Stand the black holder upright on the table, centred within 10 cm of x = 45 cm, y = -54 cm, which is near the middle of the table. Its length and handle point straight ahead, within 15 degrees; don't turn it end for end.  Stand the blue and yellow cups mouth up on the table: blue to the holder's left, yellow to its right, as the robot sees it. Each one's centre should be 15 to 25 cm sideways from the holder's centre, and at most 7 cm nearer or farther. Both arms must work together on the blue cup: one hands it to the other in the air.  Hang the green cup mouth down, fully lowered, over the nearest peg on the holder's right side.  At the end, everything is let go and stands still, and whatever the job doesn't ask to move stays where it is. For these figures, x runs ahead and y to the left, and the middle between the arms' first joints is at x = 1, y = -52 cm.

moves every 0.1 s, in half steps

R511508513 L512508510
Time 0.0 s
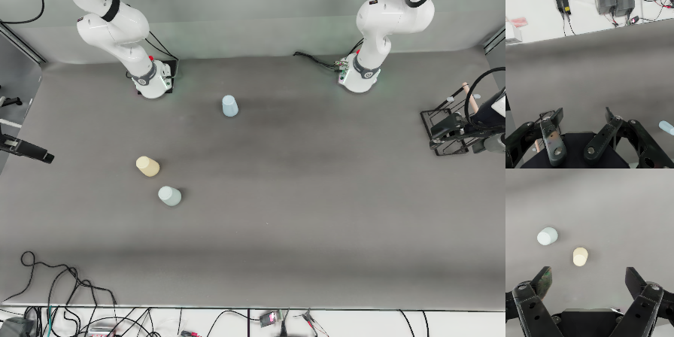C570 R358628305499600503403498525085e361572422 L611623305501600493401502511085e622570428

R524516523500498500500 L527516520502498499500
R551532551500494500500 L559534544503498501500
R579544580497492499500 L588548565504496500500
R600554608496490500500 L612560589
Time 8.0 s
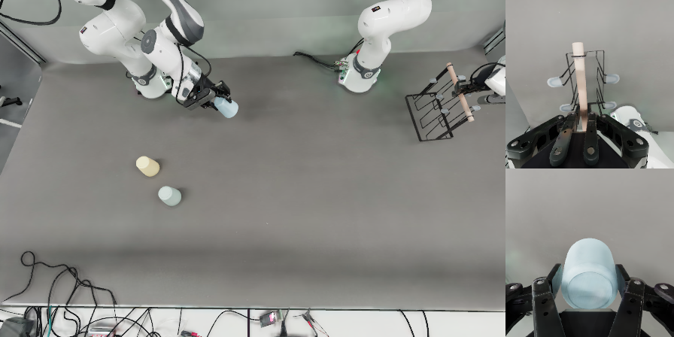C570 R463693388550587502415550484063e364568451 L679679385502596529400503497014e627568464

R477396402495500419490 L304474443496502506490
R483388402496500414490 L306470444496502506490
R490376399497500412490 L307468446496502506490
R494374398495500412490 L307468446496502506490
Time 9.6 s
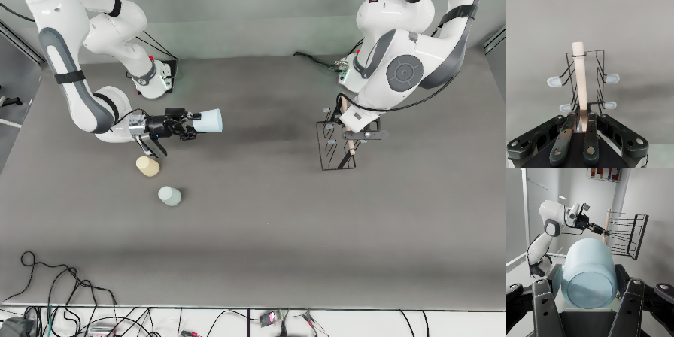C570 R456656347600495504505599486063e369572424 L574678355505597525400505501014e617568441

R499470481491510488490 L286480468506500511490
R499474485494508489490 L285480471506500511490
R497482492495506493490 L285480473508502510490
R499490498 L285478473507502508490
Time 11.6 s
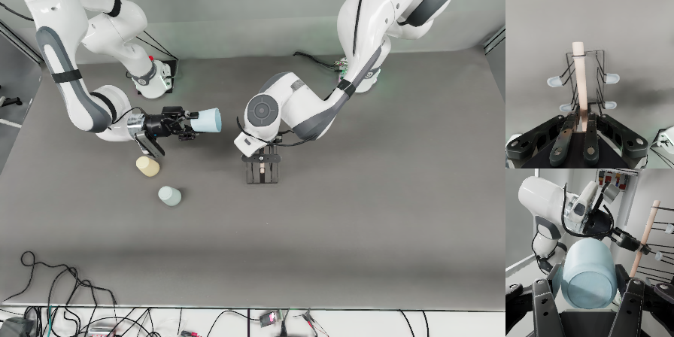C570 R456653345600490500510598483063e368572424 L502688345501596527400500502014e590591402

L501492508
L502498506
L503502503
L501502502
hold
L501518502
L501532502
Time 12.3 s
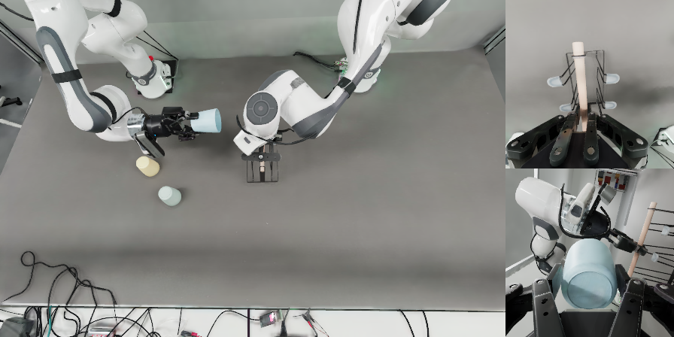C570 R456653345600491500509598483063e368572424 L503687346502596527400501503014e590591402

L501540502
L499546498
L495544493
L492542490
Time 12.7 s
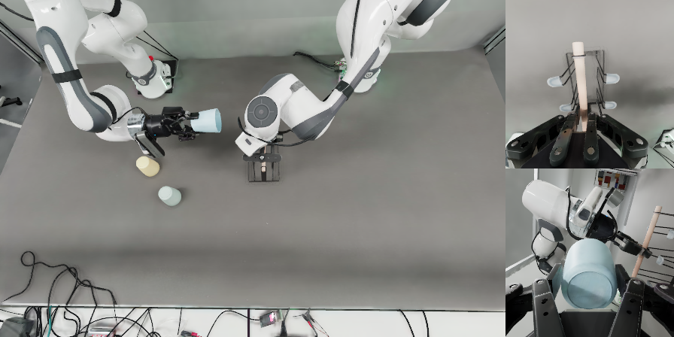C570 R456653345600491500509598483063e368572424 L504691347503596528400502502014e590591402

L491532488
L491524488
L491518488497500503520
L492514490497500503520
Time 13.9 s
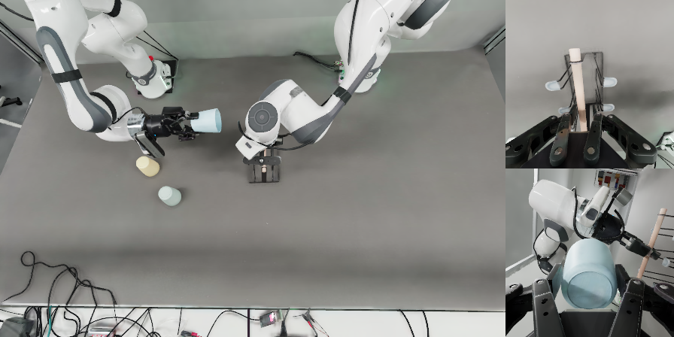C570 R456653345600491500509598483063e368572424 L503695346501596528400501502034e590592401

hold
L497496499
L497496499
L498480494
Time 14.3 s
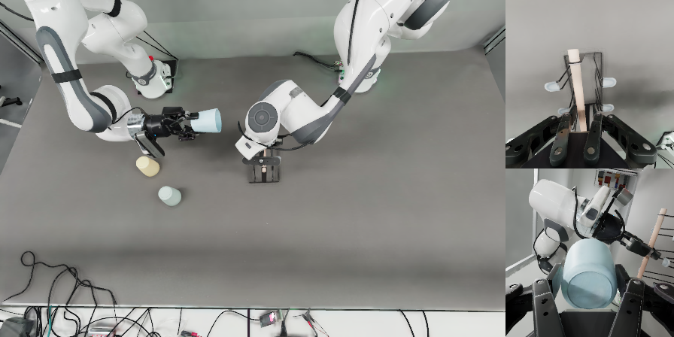C570 R456653345600491500509598483063e368572424 L502695346501596528400500503034e590593401

L500464489
L498430482498498507500
L498400477499496513500
L491400488497494533513
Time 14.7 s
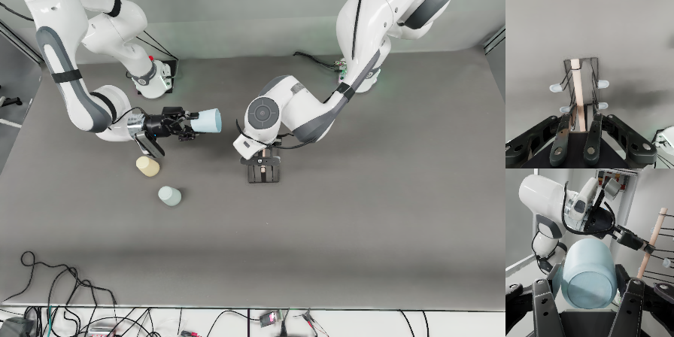C570 R456653345600491500509598483063e368572424 L500687341496597525400496502034e591591402

L485406501497492550513
L486428514495490562513
L495452527495488566500
L501466536494486564500
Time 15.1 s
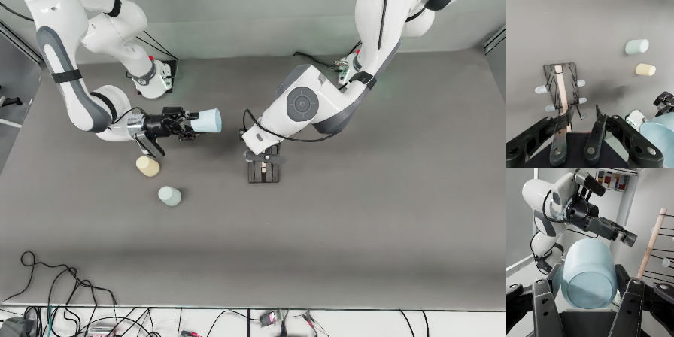C570 R456653345600491500509598483063e368572424 L492675339463590522407463500047e598584407

L503474537493486562500
L503474537493484562500
L502474533491484561500
L500474530491484561500
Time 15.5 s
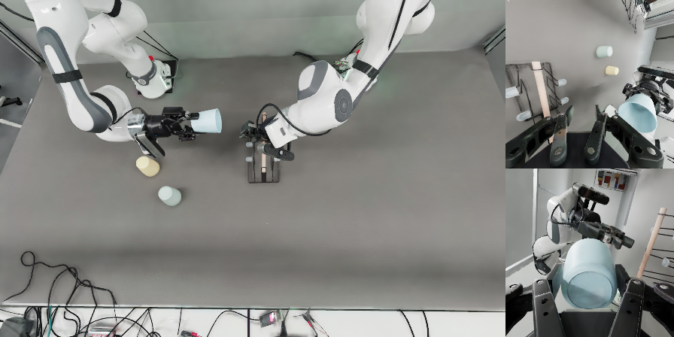C570 R456653344600491500509598483063e368572424 L487670341432571517428431496047e605578412

L502472527490484559500
L498472524492484558500
L496470523492484560500
L488470519492484560500
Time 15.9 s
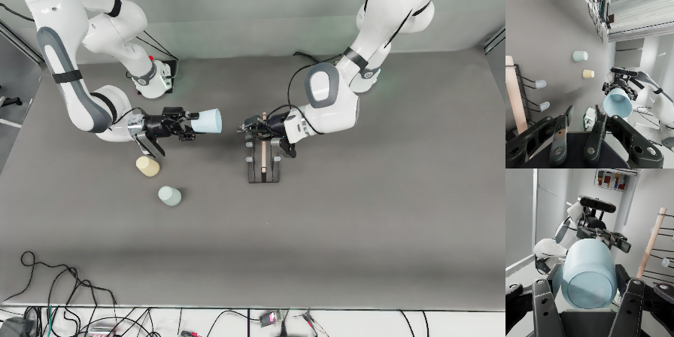C570 R456653344600491500509598483063e368572424 L484666343410544508456410496047e608577413

L480470520493486562500
L463474516495488562500
L448480511495490562500
L446488503497492550500
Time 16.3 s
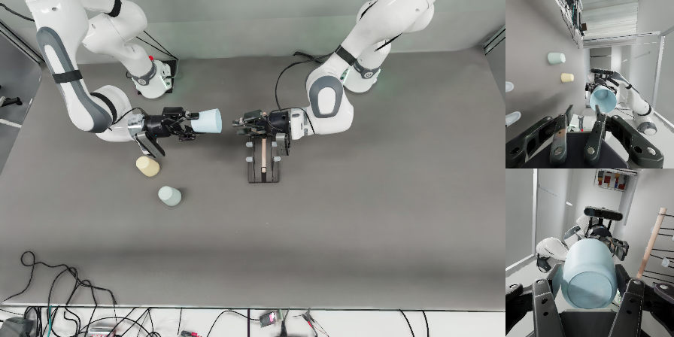C570 R456653344600491500509598483063e368572424 L478661346401515502485401500047e609579409

L448494498500492540500
L465494492503494526500
L478490491504494516500
L489486493503494509500
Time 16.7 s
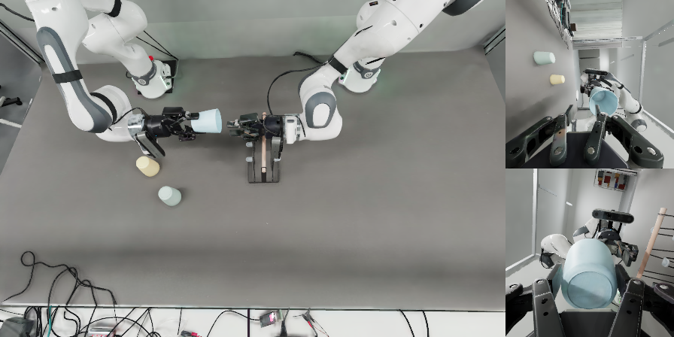C570 R456653344600491500509598483063e368572424 L473663345400503501497400501047e609584402

L495484498502496506500
L496484501504496505500
L497486503503496503500
L500490504
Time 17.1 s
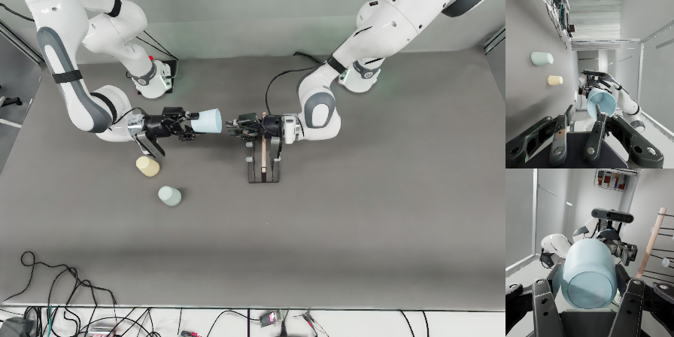C570 R456653344600491500509598483063e368572424 L471661345400501500499400500047e609585401

L503494503
L506498500
L508502499
L509502501
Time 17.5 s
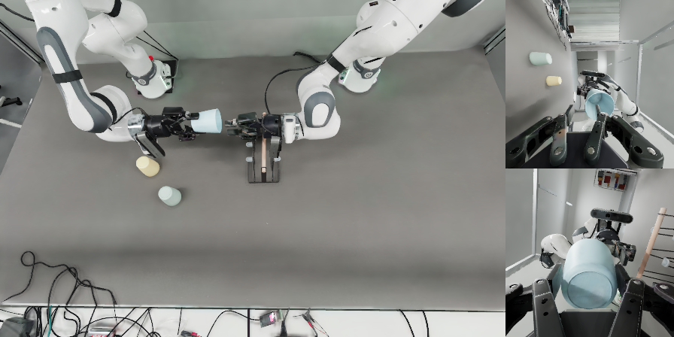C570 R456653344600491500509598483063e368572424 L471660345400500499500400499047e609585401

L506504504
L504502505
L501500504
hold
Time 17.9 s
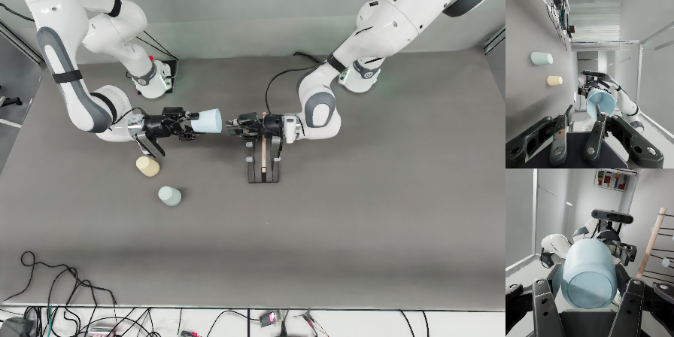C570 R456653344600491500509598483063e368572424 L472661345400500499500400499047e609585401

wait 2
L485498501
L468498501
L448498502
L429498499
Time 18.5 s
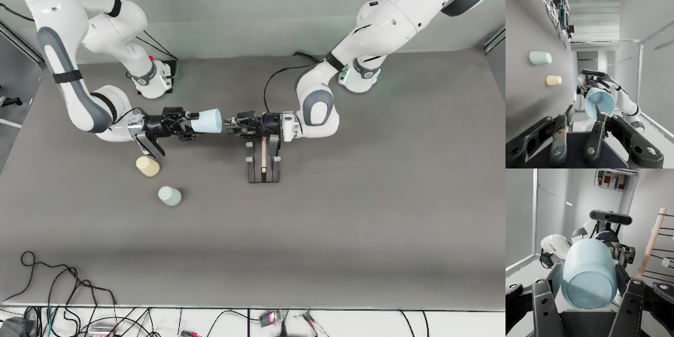C570 R456653344600491500509598483063e368572424 L470660346400501499499400500047e608584402

L421500495
L420504491
L439512486
L457518482
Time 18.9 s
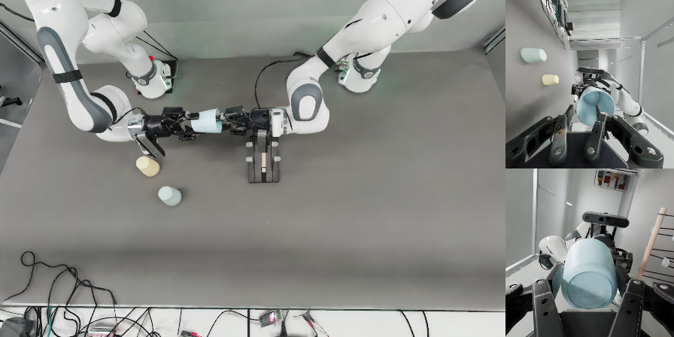C570 R456653344600491500509598483063e368572424 L462657348400502499498400501047e605585402

L473522478
L479522478
L482520479503500501460
L482518481501500502460
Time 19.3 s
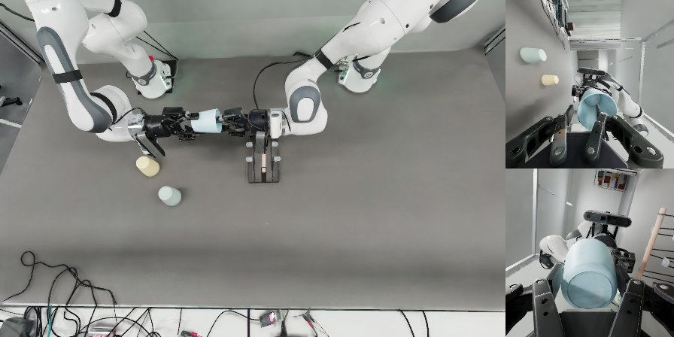C570 R456653344600491500509598483063e368572424 L461658347400501499499400500039e604587400

L484518485501500502460
L486516490501500502469
L490510497500502500484
L494498500500502500493
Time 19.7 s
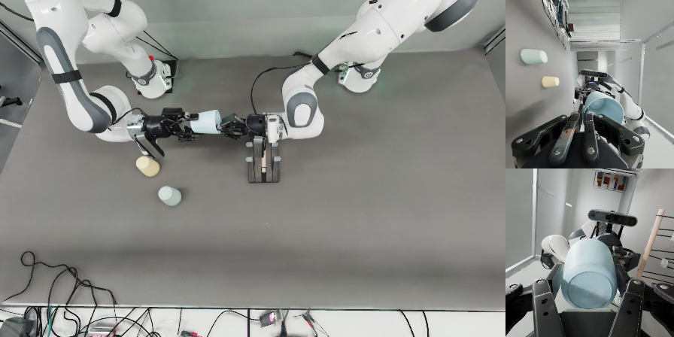C570 R456653344600491499509598483063e368572424 L459661345400500498500400499004e603590397

R502498506 L499496503
R505498509 L502496506
R505498509 L502496506
R505498509 L502496506
R505498509 L502496506
R505498509 L502496506
R505498509 L502496506
R505498509500498500522 L502496506
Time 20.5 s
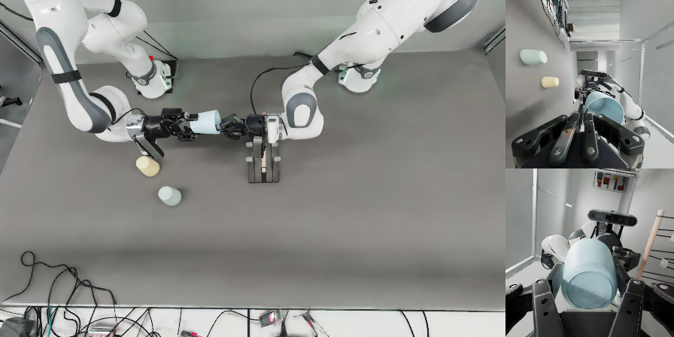C570 R455653344600491499509598483063e368572424 L458661345400500498500400500003e603590397

R505498509500498500522 L502496506
R505498509500498500522 L502496506
R503500508500498500516 L502498506
L504500505
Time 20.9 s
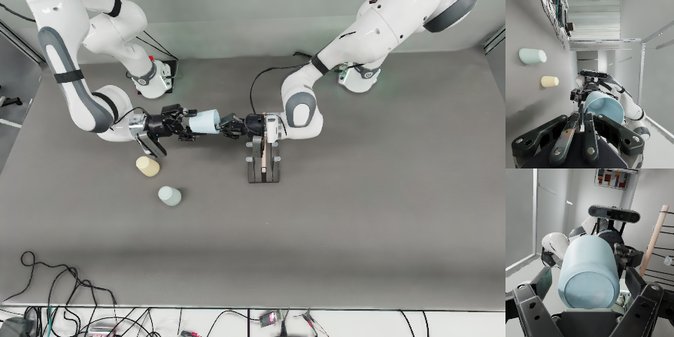C570 R457653345600491501509598483085e369572424 L458660345400500499500400500003e603590397

R492500495 L505500502
R489500493 L507500502
R489500493 L507498502
R490500495 L506498500
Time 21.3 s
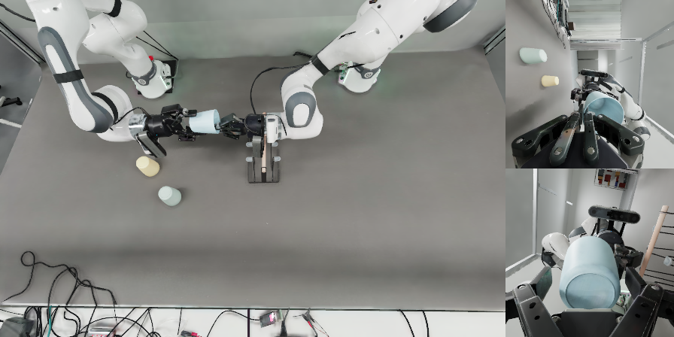C570 R457653345600491501509598483085e369572424 L458660345400501499499400499003e603590397

R492500496 L506498500
R496500500 L506498500
L505498502
L505498502
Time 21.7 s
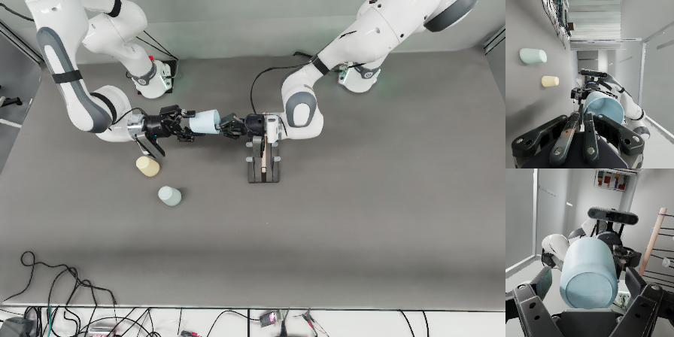C570 R456653344600491500509598483085e368572424 L458660345400501499499400499003e603590397

L503500503
R480502503 L522502502
R461504504 L541502502
R416514503498498505500 L584500503499500492497
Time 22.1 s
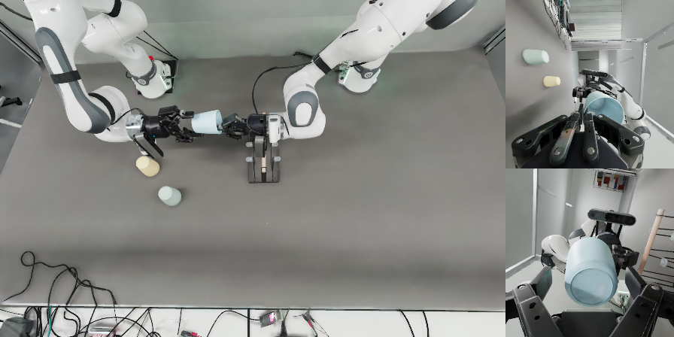C570 R454654344600491500508598483085e367572424 L461661345400503499497400499003e604588399

R375520503500498511500 L621496504498502484497
R360536501498500530500 L655492509498502467497
R361546498499500549500 L673488513497504452497
R378550498500500564500 L682490518497504441497
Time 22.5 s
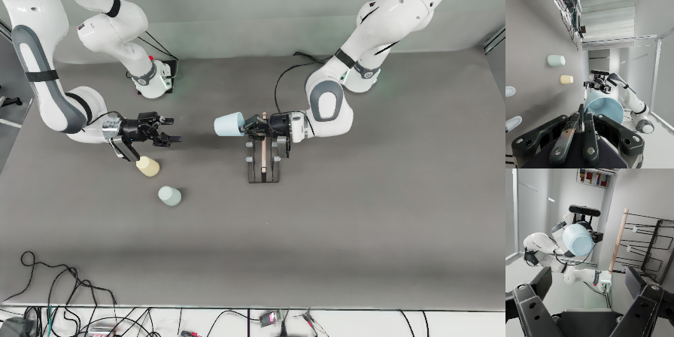C570 R433662342600509501491598483085e362571426 L482662343402520501480402500003e610578411

R394548497500500570500 L682494520495502436497
R402548494499500571500 L679514521494500432497
R403552491499500573500 L674530521494500432497
R402558487499500573500 L664554518494502432497
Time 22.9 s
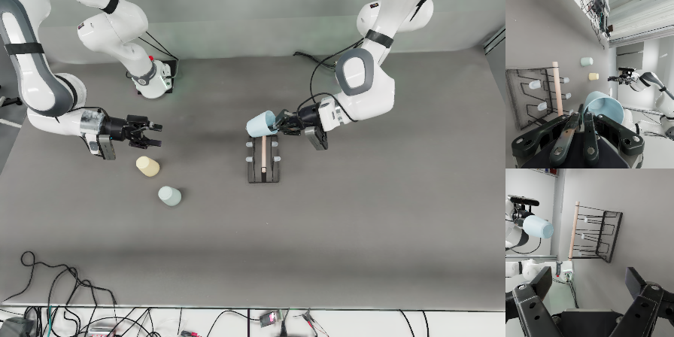C570 R416672342589545501456588483085e355569437 L510665345416555502445416502003e612569433

R400560484499502573500 L655570515497502433497
R401562481497500573500 L643586511497504435497
R401562481498500575500 L634596510498504437497
R401560481498500575500 L627604508497506439497
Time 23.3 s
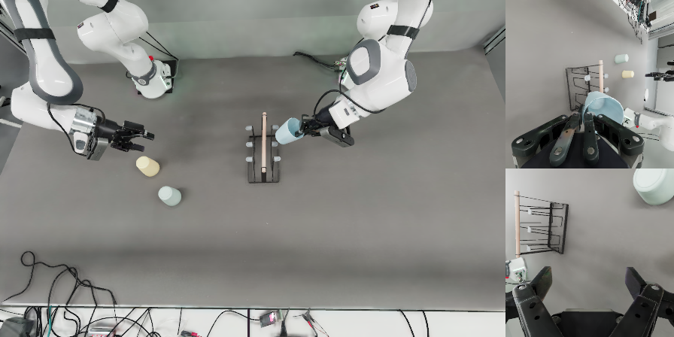C570 R399683340565576501425564483085e354568441 L535678345443582501418443503003e612568442

R401560479497500573500 L622608508497506441497
R401562479497500573500 L616614508497508441497
R399566482497502573500 L609618507499508441497
R413586485499502571500 L574624505501508451497
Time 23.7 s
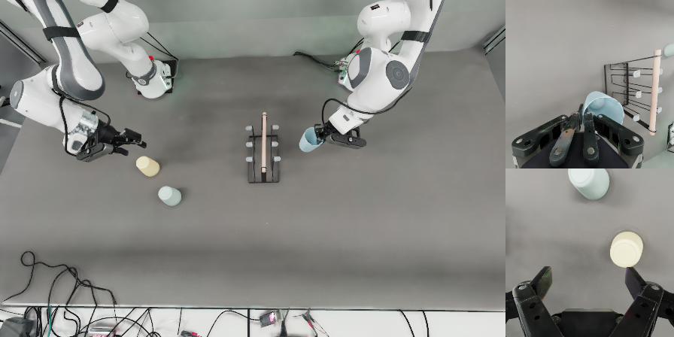C570 R383691338531595500406530483085e356568441 L558694346476597499403476505003e612568440

R429606486500500568500 L543632501503508461497
R457608488501500555500 L504622500504508477497
R478602487503500542500 L480614499505506490497
R493572488503498525500 L470592498506506500497
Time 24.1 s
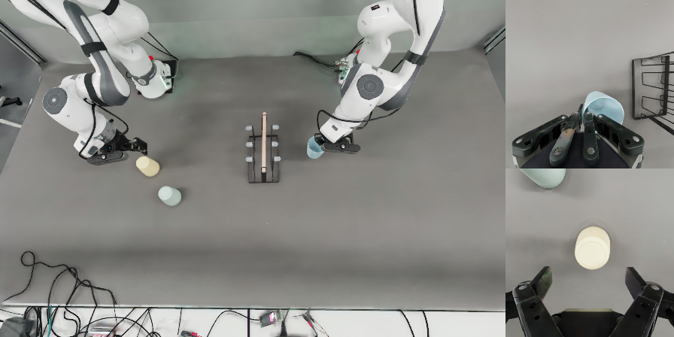C570 R376704338504600500402504483085e360569434 L565710347493600497400493506003e614570429

R495542487501498515500 L468576499506506504497
R497518486501498508500 L471550498507506506497
R496504484 L473530497504506505497
R498502484 L473516495504506505497
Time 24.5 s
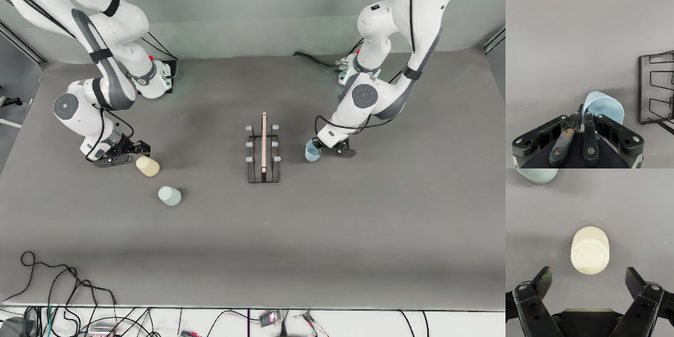C570 R375707337501600501402502483085e361570431 L564717347493600499400493506003e616572422

R498502488 L471510496503506503497
R499506492 L471510498503506503497
R500508494 L471510498503506503497
R500508496 L476512498504504505497
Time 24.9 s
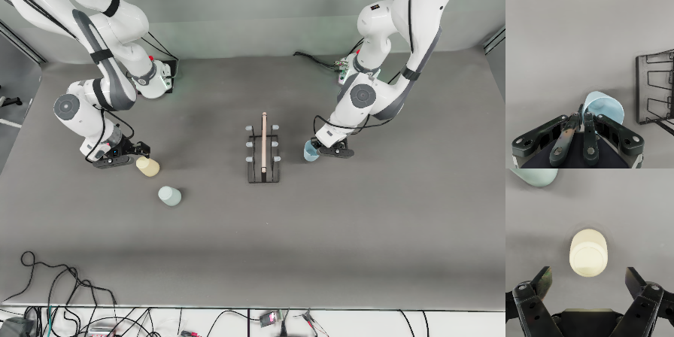C570 R375707336500600500402500482085e362570430 L562717347492600499401492507003e616573421

R499506498 L485512499505502502497
L493510498
L497506499
hold
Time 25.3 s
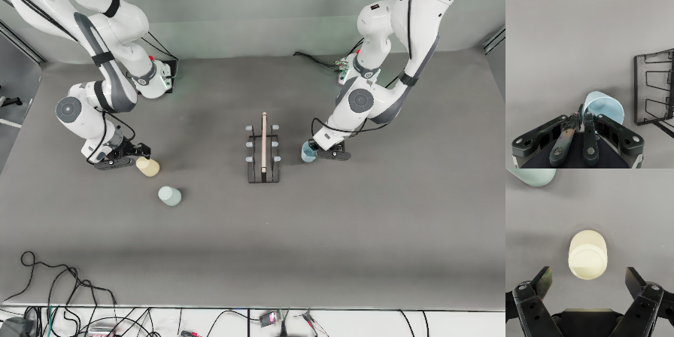C570 R375708336499600501402499482085e362570429 L560719346491600501401491507003e616574418

R501496502 L503496501
R501496502 L503494503
R501496502 L503494503
R501496504 L503494503
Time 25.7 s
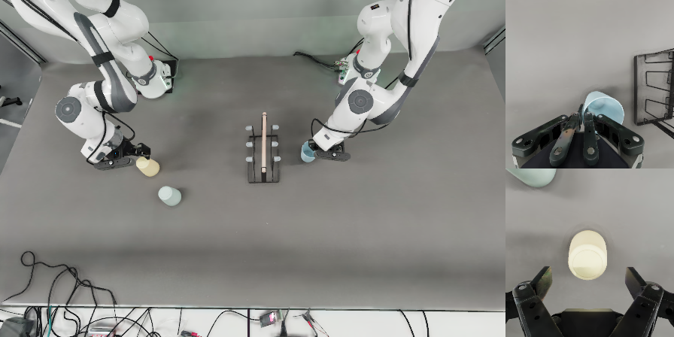C570 R375708336499600501402499482085e362570429 L560719346491600501401491508003e616574417

R501496504 L505494502
R501496504 L505494502
R501496504 L505494502
R501496504 L505494502
R501496504 L505494502
R501496502 L505494502
R501496502 L505496502
